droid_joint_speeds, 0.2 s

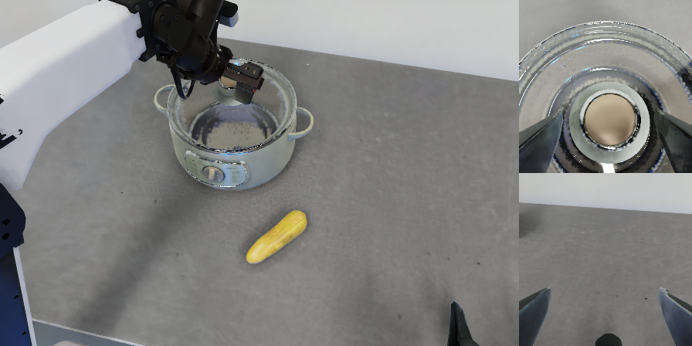R joints 2 0 1 -13 -8 -2, 237 -270 118, 95 17 -25, 17 -99 -2, 87. L joints -15 115 110 -48 0 0, 510 159 185, 55 -16 -82, -27 -96 0, 74. Camera 65 1 604, 54 13 -83, 23 -97 0

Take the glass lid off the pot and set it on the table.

[0.00, 0.00, 0.00, 0.00, 0.00, 0.00, 0.00, 0.00, -0.03, -0.09, 0.09, 0.01, 0.00, 0.62]
